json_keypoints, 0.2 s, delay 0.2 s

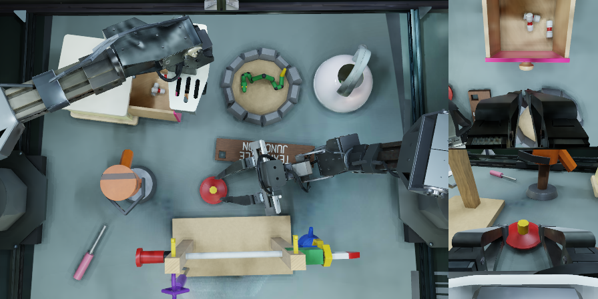R 21 -3 32, -21 95 -25, 98 21 0, 37. L 211 48 129, -1 5 -100, 99 -12 -1, 2. Camera 2 -8 858, 12 0 -99, -1 -100 0
{"right": {"points": [45.9, -116.3, 61.9, -6.8, -9.0, 31.8, 48.8, 3.2, 31.5]}, "left": {"points": [211.4, 42.3, 249.1, 221.5, 46.7, 129.1, 199.6, 49.3, 129.4]}}

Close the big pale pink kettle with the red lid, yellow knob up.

{"right": {"points": [43.6, -104.8, 55.0, -9.5, 2.1, 23.8, 46.7, 14.5, 23.8]}, "left": {"points": [205.8, 31.1, 204.7, 216.5, 33.8, 84.7, 195.4, 36.7, 84.8]}}
